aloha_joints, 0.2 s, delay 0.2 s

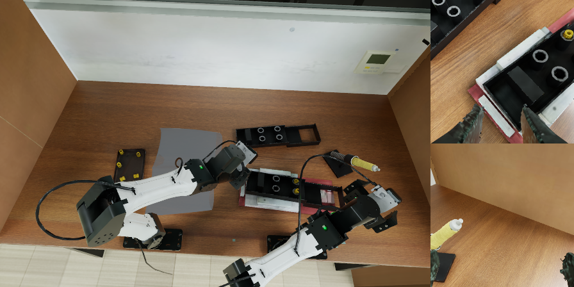R joints -60 11 21 -23 0 0, 114 -444 246, 49 -85 -21, -87 -50 1, 94. L joints -56 75 48 -16 -2 -11, 217 -57 174, 45 -58 -68, -72 -68 11, 32. Camera -145 38 925, 52 1 -85, 5 -100 2
[-0.982, 1.313, 0.843, -0.282, -0.041, -0.186, 0.34, -1.048, 0.194, 0.371, -0.393, 0.008, 0.002, 1.00]

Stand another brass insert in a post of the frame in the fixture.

[-0.698, 1.131, 0.685, -0.448, -0.139, -0.401, 0.34, -1.048, 0.194, 0.371, -0.393, 0.008, 0.002, 1.00]
